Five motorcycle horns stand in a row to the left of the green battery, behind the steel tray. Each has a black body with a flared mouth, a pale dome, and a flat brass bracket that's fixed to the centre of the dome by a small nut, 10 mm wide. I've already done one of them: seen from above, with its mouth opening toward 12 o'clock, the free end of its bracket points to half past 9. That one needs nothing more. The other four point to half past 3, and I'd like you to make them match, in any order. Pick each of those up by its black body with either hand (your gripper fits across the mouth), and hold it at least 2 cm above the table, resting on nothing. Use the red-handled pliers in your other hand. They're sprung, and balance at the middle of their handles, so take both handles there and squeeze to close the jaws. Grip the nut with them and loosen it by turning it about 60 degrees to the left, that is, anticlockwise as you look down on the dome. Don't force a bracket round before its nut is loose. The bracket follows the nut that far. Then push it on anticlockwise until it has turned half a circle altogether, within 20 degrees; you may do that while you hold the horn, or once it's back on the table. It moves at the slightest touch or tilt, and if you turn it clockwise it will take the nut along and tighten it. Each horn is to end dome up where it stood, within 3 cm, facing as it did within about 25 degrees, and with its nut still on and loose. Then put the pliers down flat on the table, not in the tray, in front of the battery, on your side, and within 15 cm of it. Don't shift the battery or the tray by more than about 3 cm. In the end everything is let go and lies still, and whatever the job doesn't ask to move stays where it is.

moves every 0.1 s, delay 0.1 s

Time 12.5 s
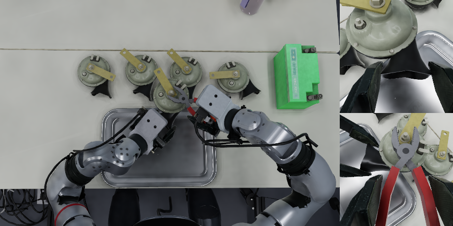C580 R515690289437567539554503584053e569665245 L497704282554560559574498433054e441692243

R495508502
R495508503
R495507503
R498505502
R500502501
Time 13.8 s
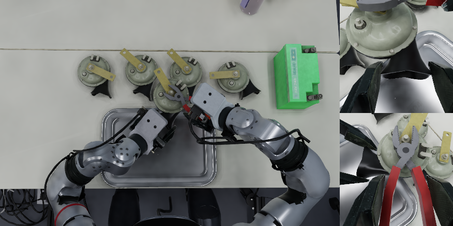C580 R512693290436567539554503584041e568667247 L497704282554560559574498433054e441692243

R501501500499500500466
R500501500499501500475
R500501500500501500475
R500501499500500500475
R500501501499492500490 L496500501500509501490
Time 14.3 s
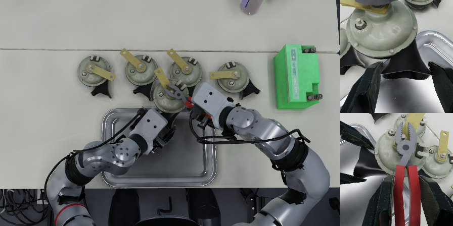C580 R513693291437567540556503583027e568667247 L497704282554560559574498433054e440691243

R503500505499485500490 L493500502500517501490
R507499511502482499490 L487501505501521502490
R507499512502481499490 L486500508502521501490
R504500508502487499490 L492499506502514500490
R504501508502488499490 L496500505501513499490
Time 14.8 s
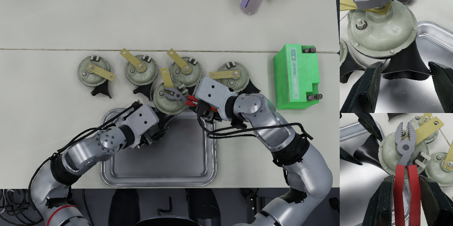C580 R514693293429567523536506593027e568665248 L493705283567561542555498417054e434685242

R501500506501487500490 L496500504500514499490
R502498509502487500490 L493500507501513500490
R501499508502487500490 L493500507501514500490
R501499508502486499490 L494500506501515500490
R501498508502486499490 L492500508502515500490
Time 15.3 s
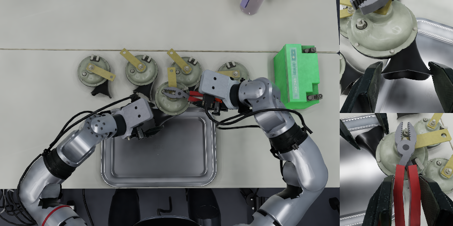C580 R515693295426566509517506598027e565664250 L492704285576560526536496407054e431680243

R502498506502492499490 L494501506501509500490
R501499503501497500490 L495501503501503501490
R499498501 L497500502
R499498501 L498499502
R498498501 L498499501
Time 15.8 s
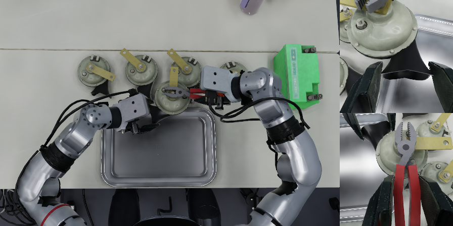C580 R515694297425566503508506599027e562664253 L490705286578560519526496403054e431678244

R498498501 L498498501
R498498501 L499498501
R499498501 L499499501
hold
hold
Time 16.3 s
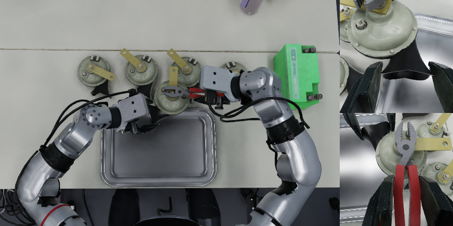C580 R515693297425566503508505600027e562664253 L490705286578560519526497403054e431678244

hold
R500500500500500500523
R500500500500499500523
R500500500500499500517
hold
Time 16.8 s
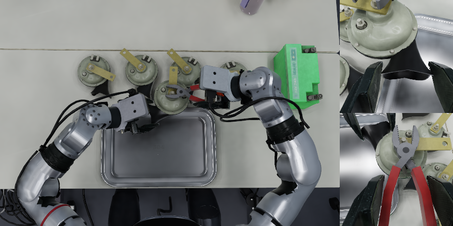C580 R515693297425566502508505600050e562664253 L490705286578560519526497404054e431678244

hold
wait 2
R499500497500506500500 L502500498500494500490
R499500494500512500500 L505500496500487500490
R497499490500516500500 L507500492498482499490
R496499490499517501500 L509500491498482499490
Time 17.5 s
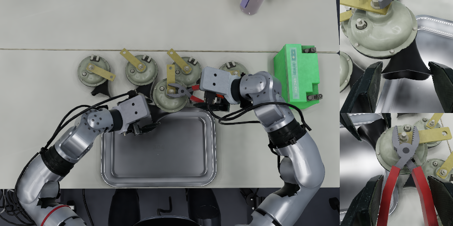C580 R515693297427567510517504599051e564664251 L490705286575560528536499407054e431680243

R495499490499517501500 L509500492499482499490
R496499490499517501500 L508500493499482500490
R498499492499511501500 L505501494499489500490
R499499493499510501500 L504501494498490501490
R499500495500511500500 L504503495499488501490
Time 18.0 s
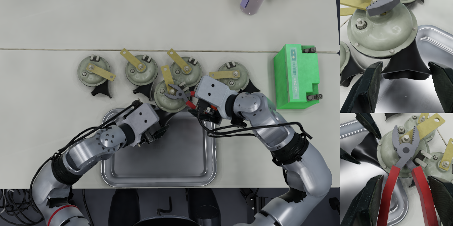C580 R514693293431567526538504592051e567665248 L494704284566560546558499419054e436687243

R499500494499510500500 L507503493498490500490
R497500493499511500500 L506503493498489501490
R496501493499512501500 L506503495499487501490e507504502
R497501492499510501500 L508504492498490500490e503501501
R499500494499505501500 L505506493497495501490
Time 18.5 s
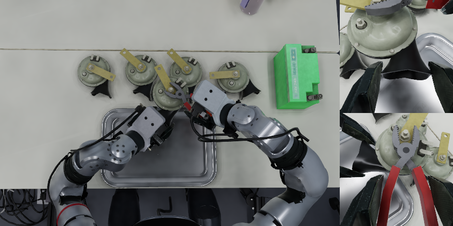C580 R513693291437567539555503583051e567668248 L495704284552559561576501435054e442692243

R500500497 L508503493
R500502498 L506503494
R500502498 L505504495
R500502498 L505504495
R500502498 L503503496
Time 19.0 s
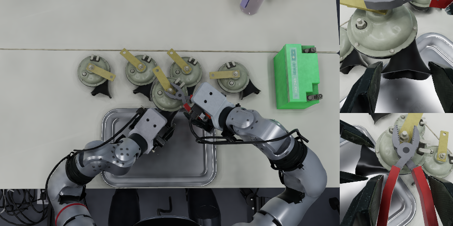C580 R513693291437567540556503583051e567669248 L497704283553560561576499435054e441692244

R500502499 L502502498
R499501500
R500500500
hold
hold
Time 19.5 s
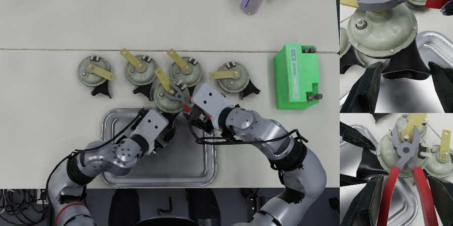C580 R513693290437567539556504583051e567669247 L498704282553560559575498434054e441692244

hold
R502501500499501500500
R503502500498501500500
R503502499
R503502500
R502501500
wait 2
R501500501500500500460
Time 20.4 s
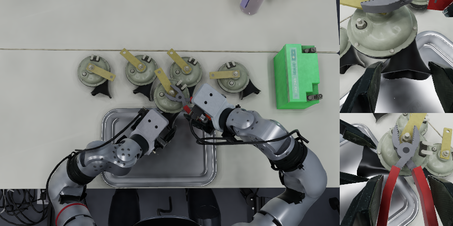C580 R513694290437567539556505583051e568669247 L498704282553560559575498434054e442692244

R501500501500500500460
R501500501500500500462
R500500500500500500472
R499500500500500500472
R499500500500500500472
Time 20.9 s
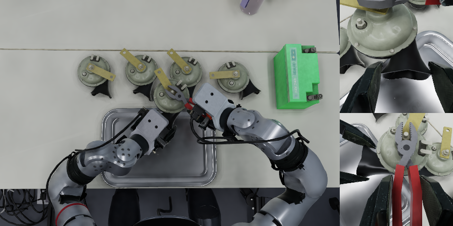C580 R513694290437567538556506582030e568669247 L498704282553561559575498434054e441691244

R501500502500494500490 L497500501500507500490
R503500504500488500490 L494500502500514500490
R503500507501483500490 L491499503501518500490
R502499508501482500490 L490498504501519500490
R502499509502482500490 L491498505501519500490e479478497
R503499509502483500490 L493499506501519499490
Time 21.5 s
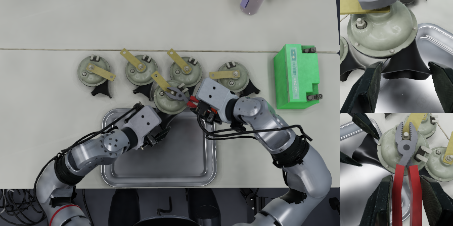C580 R514694292431568525540507591029e568666247 L494705283565561546559498419054e436687243

R503500508501484500490 L494500505500518499490
R502499508501485500490 L494500506501517499490
R501499507501488500490 L495500505501513499490
R501498507502488500490 L495500505501512499490
R500498507502487500490 L495499506501513499490
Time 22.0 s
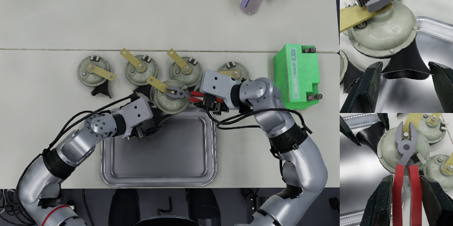C580 R516694295426567509519508598029e565664250 L491705285574561528537497407054e431680243

R499497507502489500490 L495498506501512499490
R499497504501493500490 L496498504501507499490
R499498502 L498498502501503500490
R499498501 L499497502
R498498501 L499496502
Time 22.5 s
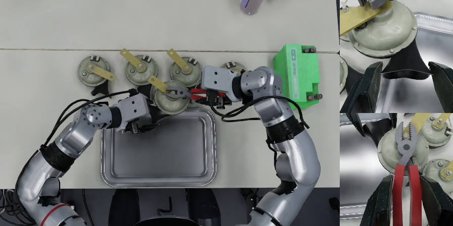C580 R516694297426567500507508599029e562664253 L490706286577561518526496403054e431678244

R498498501 L499496502
R498498501 L499496502
R498498501 L499496502
L500496502
L500497501
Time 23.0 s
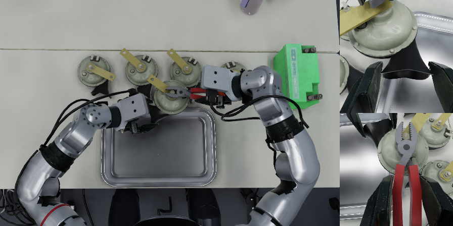C580 R516694297426567501507507600029e562664253 L490705287577561519526497403054e431678244

L500498501
hold
hold
hold
R500500499500500500521
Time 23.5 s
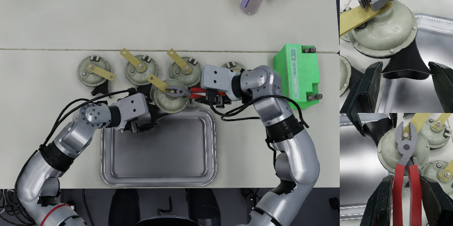C580 R516694297426567501507507600029e562664253 L490705287577560519526497403054e431678244

R500500500500500500521
R500500499500500500515
hold
hold
hold
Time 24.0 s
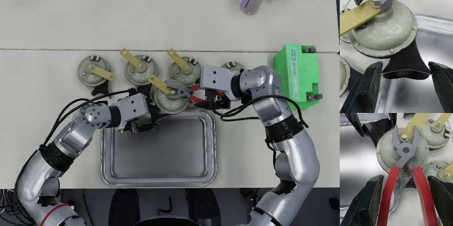C580 R515694297426567501507507600051e562664253 L490705287578560518525497403054e431678244

hold
R502495499500503500500
R503490498500505500500
R505486494500508501500
R506483491500511502500
R507489491500508502500 L492500501500495499490
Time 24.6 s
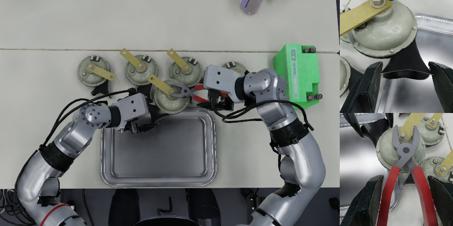C580 R518690296427568508515505599051e564663251 L490705287578560519525497403054e431678244

R507497493499504501500 L484500503500491499490
R508501495499502501500 L473499504500485499490
R511501496 L468498505500482499490
R513502496500502501500 L463497506500479499490
R514501496500502501500 L463496506500479499490
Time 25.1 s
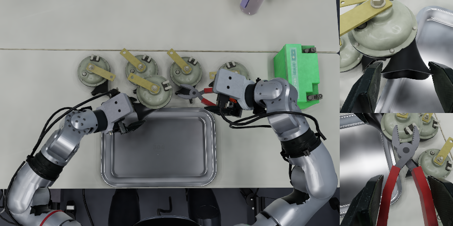C580 R523689294428568513522505597051e569661247 L479705288572561534544497410054e426677238

R517502495500503501500 L463496506501478498490
R519501494500503501500 L463496507501478498490
R520502494500503501500 L462495507501478498490
R520501494501503502500 L461494508501478499490
R520502494501503502500 L460495507501478499490
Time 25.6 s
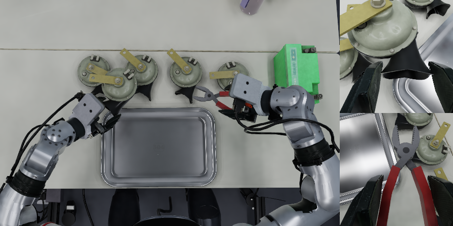C580 R533690292429568518528505596051e573661240 L460705291555560558575496434054e421675227

R521501494501503502500 L460496507501478499490
R520501495501502501500 L458496508501478500490
R521501495501503501500 L457495509501477500490
R523501496501504501500 L457496509501477500490e499505491
R523501495500504502500 L456497507501477500490e500506493
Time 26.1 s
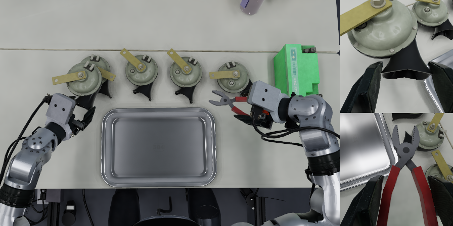C580 R541692289430568521532504595051e576660235 L446705293535560572591496459054e419675221

R523501496500504502500 L455498507501477500490
R524501496501504502500 L454498506500476500490
R524501496501505501500 L462505505500480500490
R523501495501504501500 L467513503499483500490
R521501496501504501500 L478525501499489501490
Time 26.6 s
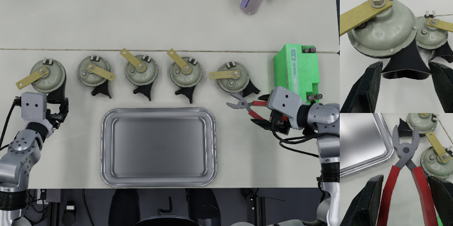C580 R551693287431567525537504593051e577658230 L429705296510559580599496490054e420678220

R519501497501504501500 L486529501500494501490
R514500498501503501500 L492525499500497503490
R511499498 L495522499
R509500498500502501500 L496519499
R509500498500503501500 L497519499
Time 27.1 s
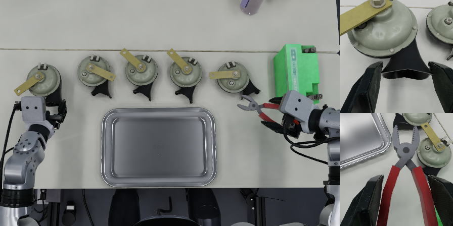C580 R557693286431567528539502592051e578657228 L426714296504559581600495499054e422683219

R508500498 L497517498
R507500499 L498513498
R507500499 L497512498
R508501499 L498511498
R508501498499503500500 L498511497
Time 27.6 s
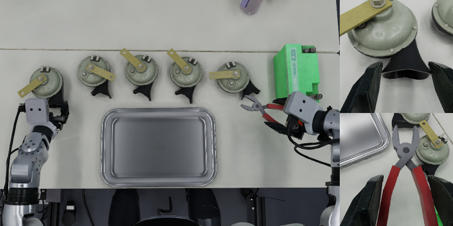C580 R559693286431566529540502591051e578657227 L425721296503559581600495499054e423686219

R508501498 L499511498
R507502498 L499510498
R506501499 L498508498
R505501499 L499504498
R504501499 L499503498
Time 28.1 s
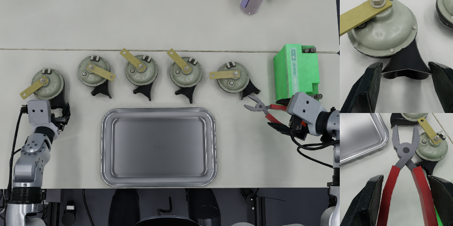C580 R560693285432567530542502591051e578657227 L425723296503559581600495499054e424687219

R503502499 L499502498
R503502499 L499502498
R502501499 L499502498
L499502498
L499502498
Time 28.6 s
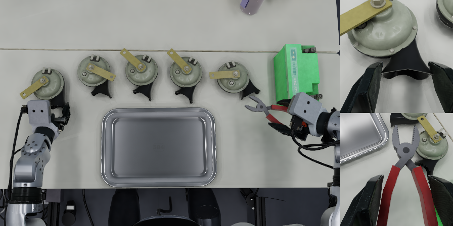C580 R561694285432567530542503591051e578657227 L425723296503559581600496499054e424687219

L500501498
hold
hold
hold
hold
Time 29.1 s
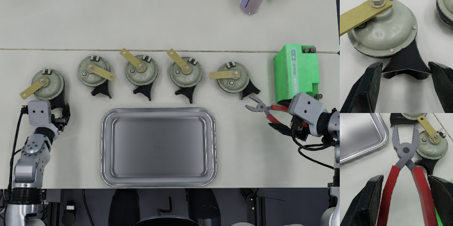C580 R561694285432567530543503590051e578657227 L425724296503559581600497498054e423687218

L500501500499500499517
L500501500499500499517
L500501500500500500514
L499503499
L499503499
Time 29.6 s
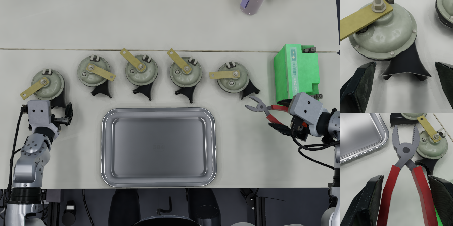C580 R561694285432567530543503590051e578657227 L425723296503558581600497498069e423686219

L500503499
L500502499
L500494495
L500485491
L500469493498499499500
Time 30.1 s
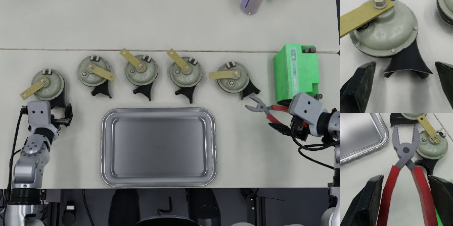C580 R561694285432567530543503590051e578657227 L424723295503559580600498498069e423686218

L500456498498497499500
L498459502496494500500
L498465506494492500500
L494481515494492500500
L489495519494493499500
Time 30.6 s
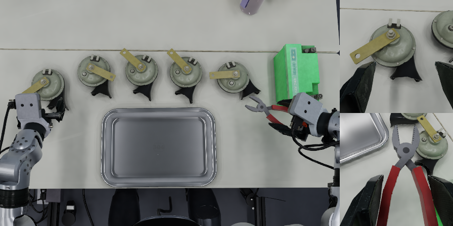C580 R561694285432567530543503590051e578657227 L423705297495562578600499507069e421678223

L483506525494493499460
L480510529493493500460
L484509520495495501460
L482510519494495501464
L482508525494495501476
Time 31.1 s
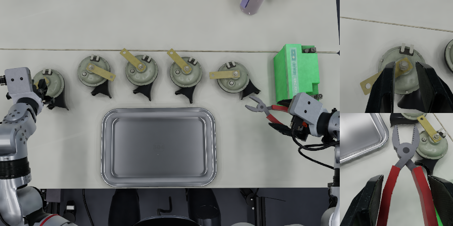C580 R561694285432567530543503590051e578657227 L418706308491567574599498514015e425675236

L485502523497495501494
L481508516495494502500
L484507518496496502500
L488501515497497502500
L485504500496497504500
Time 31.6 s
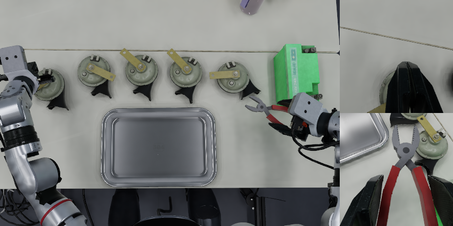C580 R561694285432567530543503590051e578657227 L414706320489569571598495520000e434669250

L488514494497498504500
L499519500e505509502
L497519498
L492516493
L490506485
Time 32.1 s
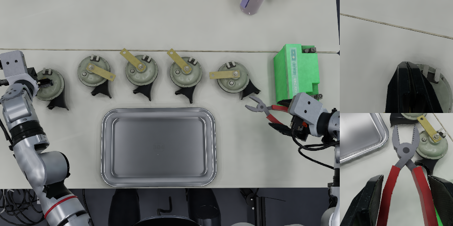C580 R561694285432567530543503590051e578657227 L409717315484573567597499523000e436670250

L493496482503502501500
L506490480503504499500
L516489481503504498500
L523489482503503498500
L527488484504503498500
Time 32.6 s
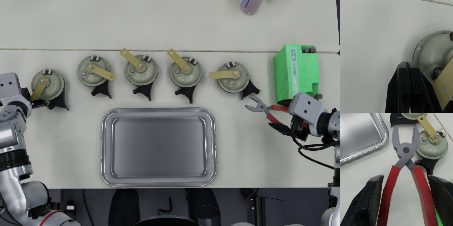C580 R561694285432567530543503590051e578657227 L406719304483573566597502523000e426677237

L532488489504502498500
L534488493504502498500
L535489501503501498500
L535493504
L531494510
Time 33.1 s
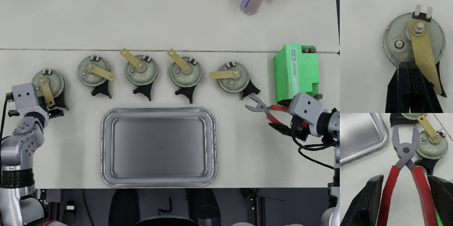C580 R561694285432567530543503590051e578657227 L418717299484572568598500522000e424681229

L526493514
L516494510
L508499503
L500493492
L499487485
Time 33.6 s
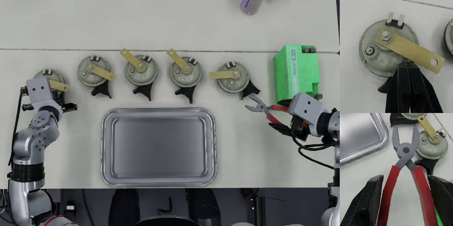C580 R561694285432567530543503590051e578657227 L425716302484571568597500522000e426683232

L498474480
L499463482
L502472489e497496495
L504486496e501502500
L503495500
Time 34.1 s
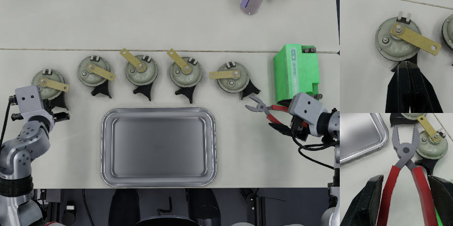C580 R561694285432567530543503590051e578657227 L424707295484572568597500522000e423681228

L501495501
L502496501
L502496502
L502497502
L501499501
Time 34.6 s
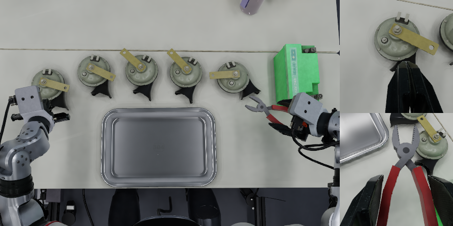C580 R561694285432567530543503590051e578657227 L424706295485571569598500522000e423682228

hold
hold
L513501500501503500540
L527501500502507500540
L539501501503510500540
L542502500503511500539
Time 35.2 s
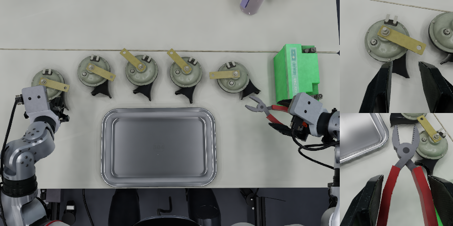C580 R561694285432567530543503590051e578657227 L430706296489569571599499517037e424683229

L544503500503512499526
L544501500503512499511
L544501501503512500500e514515510
L545502501503512500500e516515511
L530502500502508501500
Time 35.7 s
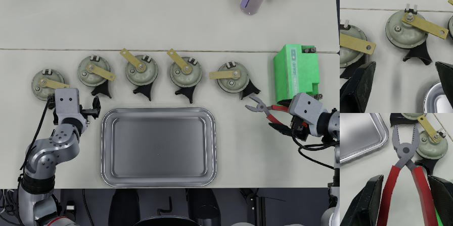C580 R561694285432567530543503590051e578657227 L451706296505565575600495497070e429689232

L526502500502507502500
L534503500503509501500
L543502500504511500500
L529501500503508501500
L529501500502508501500
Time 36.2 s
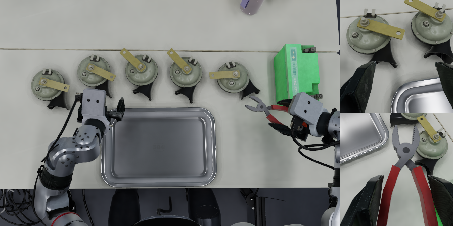C580 R561694285432567530543503590051e578657227 L463707297514563577599496486070e434693235

L535503501502509501500
L544503501503511500500
L530503500503508501500
L530502499503508501500
L536501500503510501500
